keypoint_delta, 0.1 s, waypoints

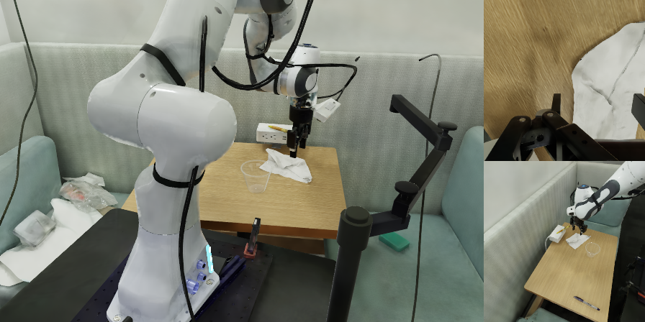R 184 617 1132, 0 100 -2, -51 -2 -86, 72. Camera 679, 0 50 87, 100 0 0

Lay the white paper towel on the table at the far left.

R500500499498500501502502509
